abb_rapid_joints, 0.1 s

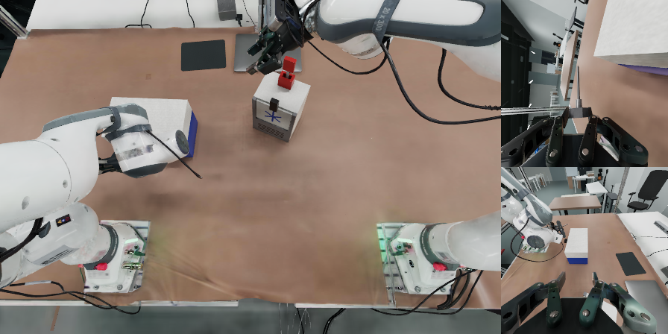R joints 6 11 40 -106 40 142 -70, 462 40 391, 0 71 -70, 100 -3 -3, 58. L joints 29 -17 -73 -160 27 103 -73, 228 544 181, -8 91 -40, 24 -38 -90, 40. Camera -16 32 933, 31 2 -95, 0 -100 -2
T_ROB_R: MoveAbsJ [5.9,11.0,40.2,-106.2,40.1,142.0,-70.5], vmax, fine, tool0;
T_ROB_R: g_MoveTo 58.5;
T_ROB_L: MoveAbsJ [29.0,-16.8,-73.0,-160.5,27.3,103.1,-73.1], vmax, fine, tool0;
T_ROB_L: g_MoveTo 40.4;

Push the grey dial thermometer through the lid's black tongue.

T_ROB_R: g_MoveTo 57.7;
T_ROB_L: MoveAbsJ [26.2,-14.1,-76.4,-158.9,24.0,102.8,-74.1], vmax, fine, tool0;
T_ROB_L: g_MoveTo 0.6;
